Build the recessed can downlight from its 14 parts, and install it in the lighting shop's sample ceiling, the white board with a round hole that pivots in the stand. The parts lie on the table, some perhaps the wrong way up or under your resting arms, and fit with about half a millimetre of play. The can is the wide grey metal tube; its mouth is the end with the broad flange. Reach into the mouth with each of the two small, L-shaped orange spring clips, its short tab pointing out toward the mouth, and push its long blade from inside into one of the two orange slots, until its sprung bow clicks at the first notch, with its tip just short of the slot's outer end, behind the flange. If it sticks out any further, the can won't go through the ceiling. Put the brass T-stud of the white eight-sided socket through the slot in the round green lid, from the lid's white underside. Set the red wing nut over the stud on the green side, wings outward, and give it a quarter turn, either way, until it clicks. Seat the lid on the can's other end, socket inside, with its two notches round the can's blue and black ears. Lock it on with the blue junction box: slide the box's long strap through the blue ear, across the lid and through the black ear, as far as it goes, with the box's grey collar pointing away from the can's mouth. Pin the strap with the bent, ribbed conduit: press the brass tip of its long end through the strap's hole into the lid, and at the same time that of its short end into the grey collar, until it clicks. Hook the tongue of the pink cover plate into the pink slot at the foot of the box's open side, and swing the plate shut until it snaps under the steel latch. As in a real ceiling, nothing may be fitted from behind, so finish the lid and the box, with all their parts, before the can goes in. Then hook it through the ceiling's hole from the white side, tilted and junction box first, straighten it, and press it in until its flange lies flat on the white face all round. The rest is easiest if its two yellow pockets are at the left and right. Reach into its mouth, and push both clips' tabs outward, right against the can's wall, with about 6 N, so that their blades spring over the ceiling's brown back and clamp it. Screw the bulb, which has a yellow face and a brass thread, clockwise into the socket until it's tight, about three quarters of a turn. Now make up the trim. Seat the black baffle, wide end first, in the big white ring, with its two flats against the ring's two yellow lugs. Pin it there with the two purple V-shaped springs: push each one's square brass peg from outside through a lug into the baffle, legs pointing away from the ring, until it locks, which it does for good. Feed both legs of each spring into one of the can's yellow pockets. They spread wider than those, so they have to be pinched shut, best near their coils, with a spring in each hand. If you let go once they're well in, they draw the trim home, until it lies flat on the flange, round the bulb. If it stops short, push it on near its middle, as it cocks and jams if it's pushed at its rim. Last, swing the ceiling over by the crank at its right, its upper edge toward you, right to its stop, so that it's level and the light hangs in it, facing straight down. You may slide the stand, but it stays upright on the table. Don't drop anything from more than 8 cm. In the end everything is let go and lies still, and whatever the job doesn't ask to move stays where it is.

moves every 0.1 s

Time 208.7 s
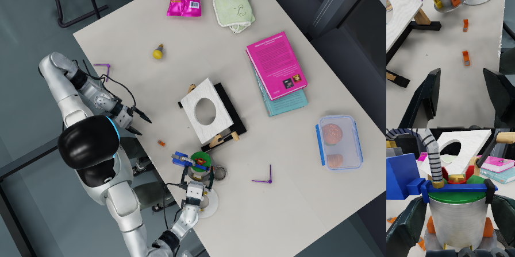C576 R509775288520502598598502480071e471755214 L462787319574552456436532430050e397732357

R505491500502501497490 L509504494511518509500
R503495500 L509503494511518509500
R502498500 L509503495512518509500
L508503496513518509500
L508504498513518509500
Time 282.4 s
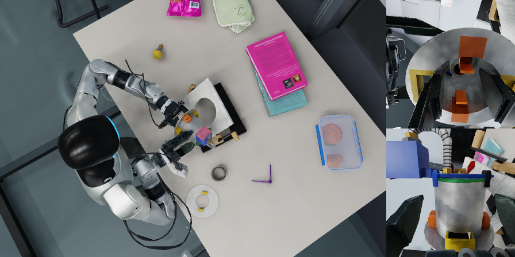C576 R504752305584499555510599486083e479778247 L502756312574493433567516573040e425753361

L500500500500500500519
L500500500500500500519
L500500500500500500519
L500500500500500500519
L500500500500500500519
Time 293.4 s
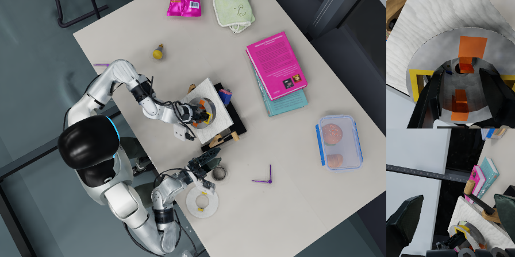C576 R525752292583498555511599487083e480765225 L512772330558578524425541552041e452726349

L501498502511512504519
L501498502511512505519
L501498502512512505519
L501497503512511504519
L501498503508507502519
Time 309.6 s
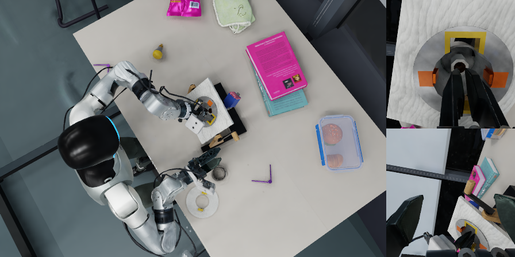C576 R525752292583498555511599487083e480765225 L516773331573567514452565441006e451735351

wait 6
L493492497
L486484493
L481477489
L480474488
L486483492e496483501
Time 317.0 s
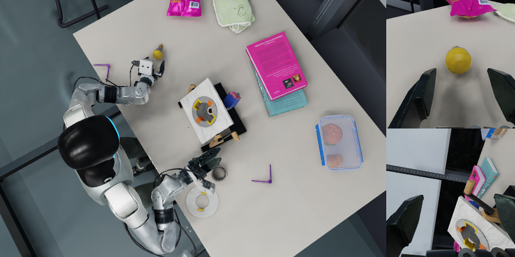C576 R525752292583498555511599487083e480765225 L466800395526529592596495474058e409773348

L502504513499499499492
L501503511
L501503510
L500502508
L500502508
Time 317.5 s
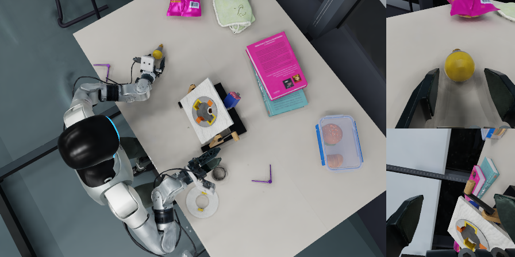C576 R525752292583498555511599487083e480765225 L467801399527529592596495474053e411773348

L501502508
L501501508
L500501506
L499500504
L499500503
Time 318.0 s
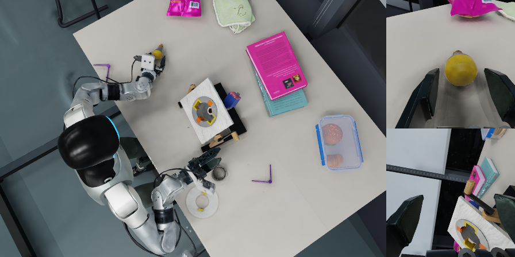C576 R525752292583498555511599487083e480765225 L467802401527529592596495474053e412773349

hold
L500500502500499498472
L500500502500499498473
L500499502500500499486
L500499501500500500488
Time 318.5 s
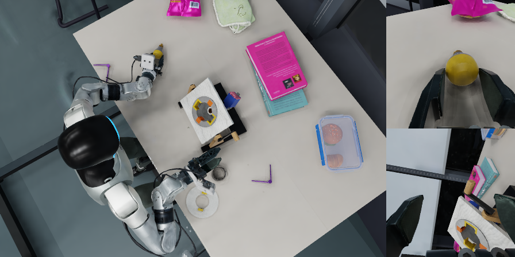C576 R525752292583498555511599487083e480765225 L467802401526529592596494474039e412774348

L500499500500500500488
L500499500500500500488
hold
hold
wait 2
L501485498501502502490
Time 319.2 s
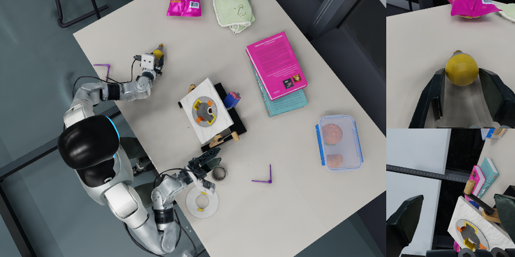C576 R525752292583498555511599487083e480765225 L467801401527529592596494474039e412773349

L502470495502504504490
L505469488504509508490
L507479481504513512490
L507485479505515515490
L507487478506515517490
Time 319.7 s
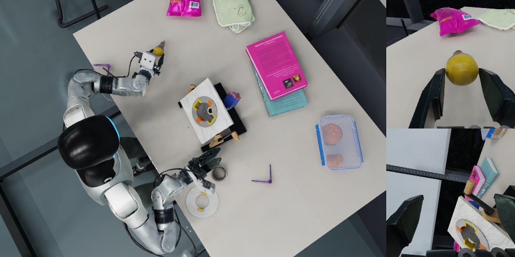C576 R525752292583498555511599487083e480765225 L469788396537526589591511459039e407764354

L507487479506515517490
L507486479506515516490
L506486480506515516490
L506486480506515516490
L506486480507515516490
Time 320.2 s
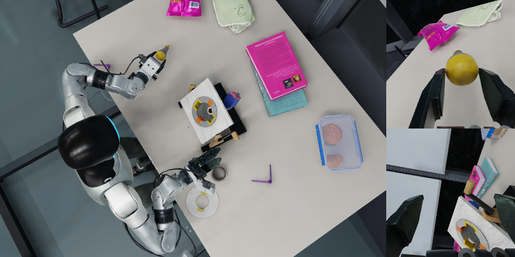C576 R525752292583498555511599487083e480765225 L473780388551526582573536443039e405754358

L506487480506516516490
L505488480506515517490
L505487480506515517490
L505489480506515517490
L504489481507515517490
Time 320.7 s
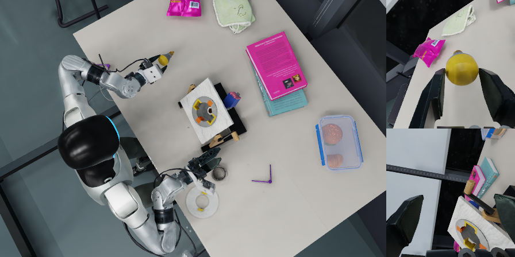C576 R525752292583498555511599487083e480765225 L476771380563531571547558433039e406744361

L504490481507514517490
L504489482507514517490
L504490482507514518490
L503490483507514518490
L504491482507513518490
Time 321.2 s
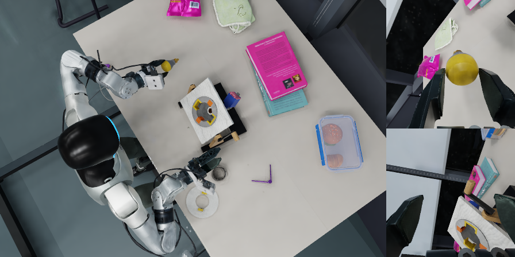C576 R525752292583498555511599487083e480765225 L480764370571538559515574434039e410737362

L504492481506513518490
L505492481506513518490
L504494482507513519490
L505496481507513519490
L505496482506512519490
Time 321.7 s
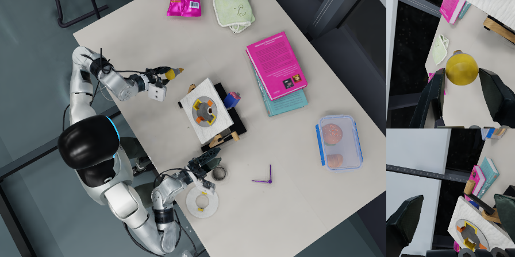C576 R525752292583498555511599487083e480765225 L484756360575547547482582446039e421731362

L506497481506512519490
L507498480506512519490e523469491
L509500478507511519490
L512500478507511518490
L514503475507511518490
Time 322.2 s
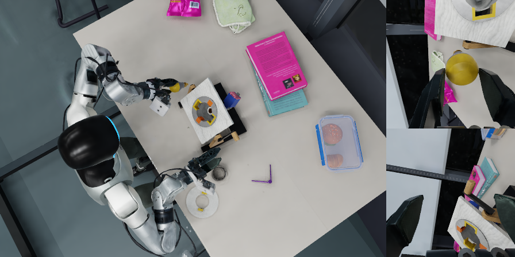C576 R525752292583498555511599487083e480765225 L488753347570561536450579464039e433719357

L516500475507511516490
L519503472506509514490
L522503472506508511490
L519504477504505509490
L521505480504503506490e518487475
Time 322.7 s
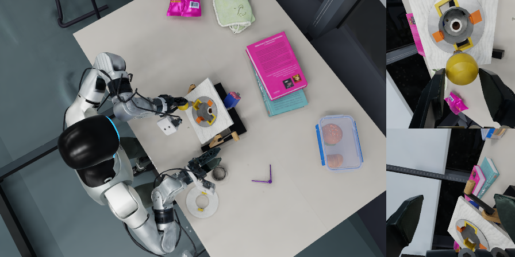C576 R525752292583498555511599487083e480765225 L495755332563572531430569482039e445711346

L522507481503503504490e517489474
L521510481502502504490
L515507491
L515505500
L515506507e501497495
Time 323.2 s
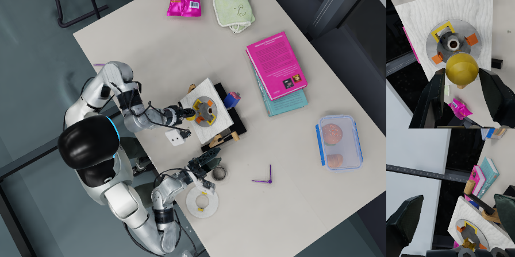C576 R525752292583498555511599487083e480765225 L501759326560575529425565487039e451709339

L515508507e501496495
L510504506
L508505505
L508503506
L510503506
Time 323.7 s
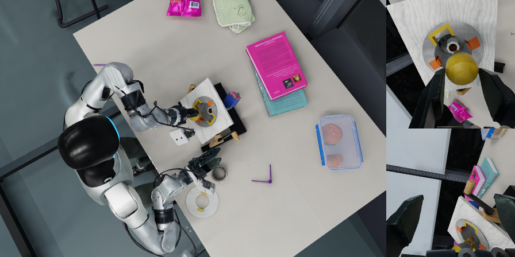C576 R525752292583498555511599487083e480765225 L504763327559575529425564487039e451709338

L511502507
L511502506
L510502506
L509500505e501498497
L507498505e500497497
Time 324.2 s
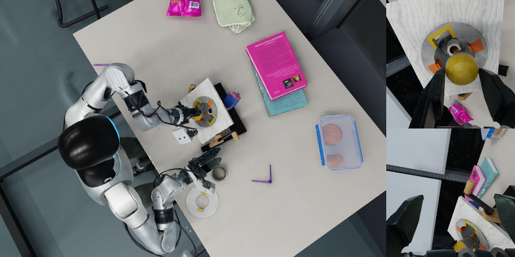C576 R525752292583498555511599487083e480765225 L506765328560575529425565487039e452710338

L505497504
L504498504
L504497504
L504497504
L504497503
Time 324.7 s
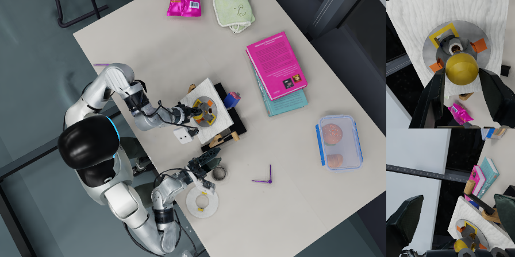C576 R525752292583498555511599487083e480765225 L507765328560574530426565486039e452709337

L502498502
L501499501
hold
hold
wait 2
L502502501500501501490
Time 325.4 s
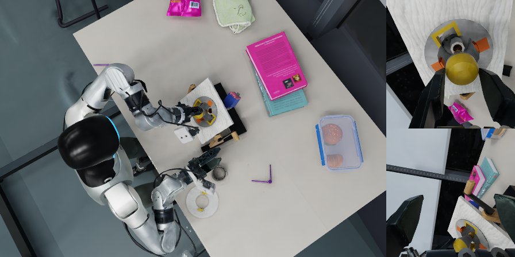C576 R525752292583498555511599487083e480765225 L507764329560574531426566486039e452709337

L504504502
L505503503
L504502502
L501502501
hold
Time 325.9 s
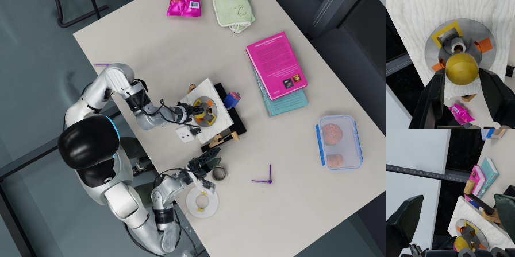C576 R525752292583498555511599487083e480765225 L508765329560574530426566486039e452709337

hold
hold
hold
hold
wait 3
L502502501
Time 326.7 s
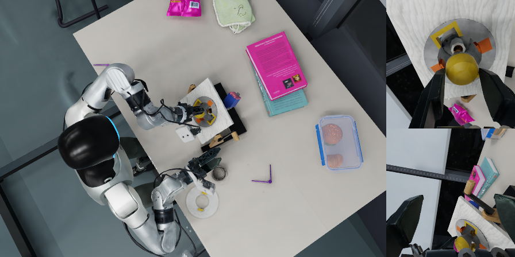C576 R525752292583498555511599487083e480765225 L508765329560574530426565487039e452710337

L504505502
L506506503
L506506502
L505503501
L505503502
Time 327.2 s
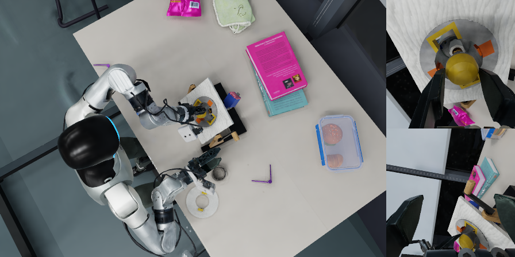C576 R525752292583498555511599487083e480765225 L510768330560575530425565486039e454712338

L505503502
L504503501
L504503501
L505504502
L505504502
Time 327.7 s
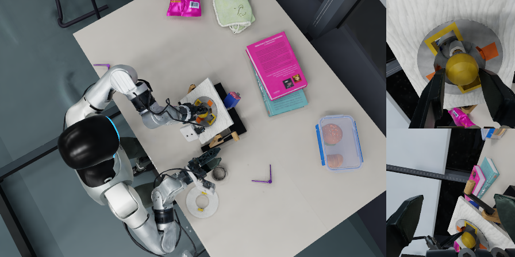C576 R525752292583498555511599487083e480765225 L511770331559575530425565486039e454713338

L503501501
hold
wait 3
L502501500
L504502500
L503502500509511504490
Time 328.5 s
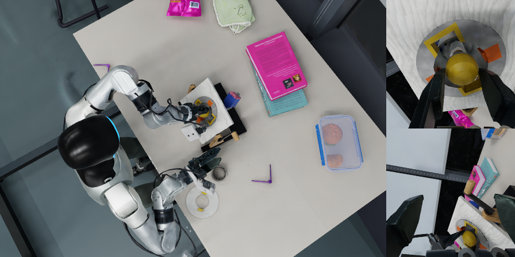C576 R525752292583498555511599487083e480765225 L512771332559574530425565486039e455714337

L502500500517521509490
L501500500523529511490
L500502500525530512490
L499502500525531512490
L499502501525530513490
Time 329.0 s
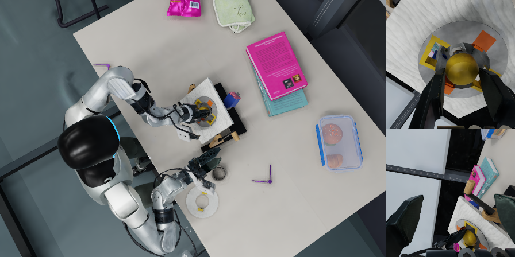C576 R525752292583498555511599487083e480765225 L513770331560574530421547540039e453707333

L499502501525530513490
L499503501525530513490
L499502502525530513490e498496498
L499502502525530513490e498498501
L499502502525530513490
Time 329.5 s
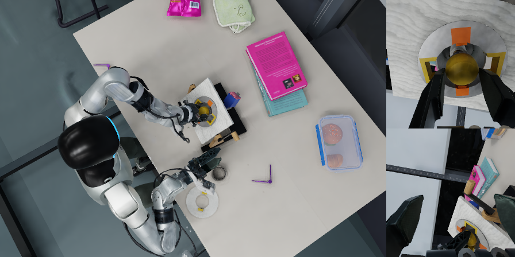C576 R525752292583498555511599487083e480765225 L513770331561574530446511583039e452704330

L499502502525530513490
L499502502525529513490
L499502503525529513490e500501501
L498502503516518509490e500503506
L499502502507508505490
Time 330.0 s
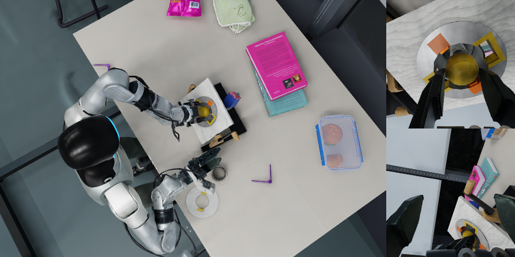C576 R525752292583498555511599487083e480765225 L513771331561574530483476595039e452704329

L499501501502502502490
L499502501
L499502501
L499502502
L499501502
L499501502
L499501502
L499501502
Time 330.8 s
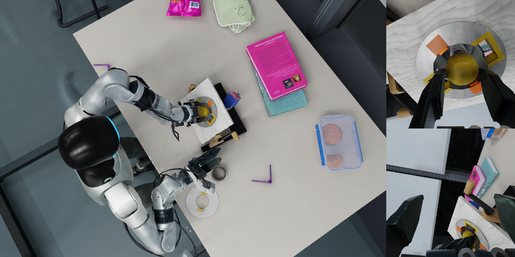C576 R525752292583498555511599487083e480765225 L513771331560574530485474595039e452704329

hold
hold
L499501500500499500514
L499501500500499500507
hold
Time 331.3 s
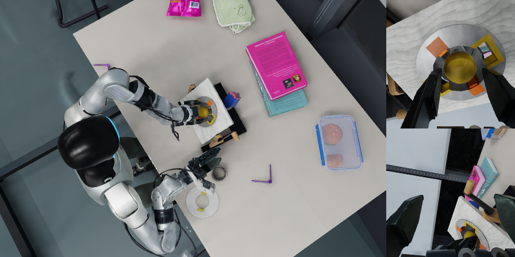C576 R525752292583498555511599487083e480765225 L512771331560574530484475595047e452704329

hold
hold
hold
hold
L500498497500501499500
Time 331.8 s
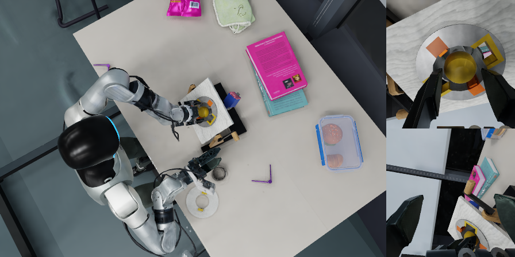C576 R525752292583498555511599487083e480765225 L512771331560574530484474595046e452704330

L499496495501502498500
L500496496491490493500
L501496497481478488500e498510521
L501498498474470486500e499514525
L501497495473469486500
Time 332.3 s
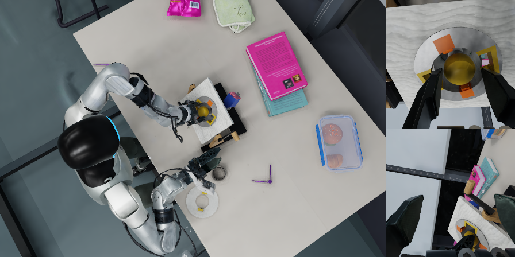C576 R525752292583498555511599487083e480765225 L512771332561573531457498590046e452707335

L503495494473470485500
L502495495472469485500
L502495496472468485500
L503494496472468484500
L503493496472468484500
